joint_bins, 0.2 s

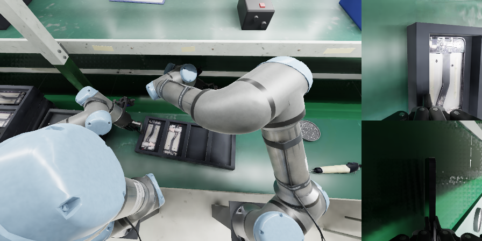R joints -51 -135 -78 -99 52 55, 626 -144 35, -1 -81 -59, 0 -59 81, 7. L joints -57 -90 -135 -62 71 42, 371 244 50, -5 -42 -91, -11 -90 42, 0. Camera 80 -2 762, 45 6 -89, 6 -100 -3

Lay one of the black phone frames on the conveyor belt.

128 128 128 128 128 128 14 128 128 128 128 128 128 1
